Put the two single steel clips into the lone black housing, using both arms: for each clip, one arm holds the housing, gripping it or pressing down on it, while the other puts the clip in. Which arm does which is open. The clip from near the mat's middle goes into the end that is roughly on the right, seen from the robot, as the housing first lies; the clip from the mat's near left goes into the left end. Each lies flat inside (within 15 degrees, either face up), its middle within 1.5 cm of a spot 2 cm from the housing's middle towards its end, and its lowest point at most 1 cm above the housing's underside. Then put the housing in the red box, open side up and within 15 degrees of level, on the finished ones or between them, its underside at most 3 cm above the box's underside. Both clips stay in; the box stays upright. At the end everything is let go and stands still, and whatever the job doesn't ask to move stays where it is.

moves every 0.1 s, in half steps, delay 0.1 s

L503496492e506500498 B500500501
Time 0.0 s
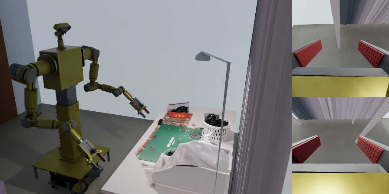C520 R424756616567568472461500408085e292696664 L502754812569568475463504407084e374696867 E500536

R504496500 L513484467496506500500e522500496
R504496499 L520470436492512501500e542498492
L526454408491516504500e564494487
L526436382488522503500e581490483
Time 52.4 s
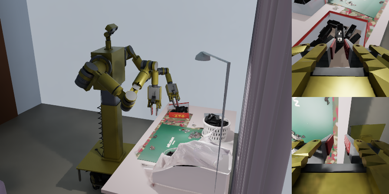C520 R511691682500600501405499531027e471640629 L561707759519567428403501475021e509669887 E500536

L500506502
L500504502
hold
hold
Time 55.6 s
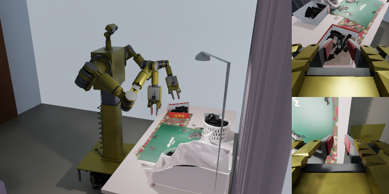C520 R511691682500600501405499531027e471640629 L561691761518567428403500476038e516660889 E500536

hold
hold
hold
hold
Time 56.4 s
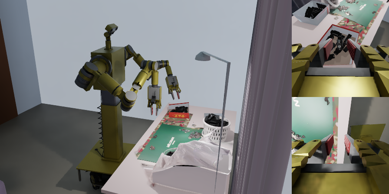C520 R511691682500600501405499531027e471640629 L561691761518567428403500476038e516660889 E500536

done
